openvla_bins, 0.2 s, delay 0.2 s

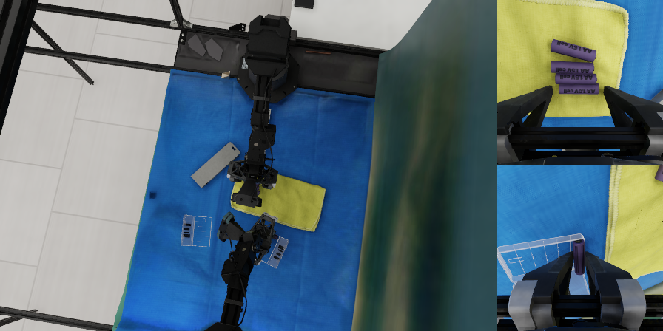R 62 219 1258, 32 -3 95, 35 -92 -15, 13. L 10 53 1290, -4 35 93, -98 -20 3, 65. Camera 1302, 0 -18 -98

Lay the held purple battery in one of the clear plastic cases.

128 128 128 128 128 128 117 127 127 128 128 128 129 160
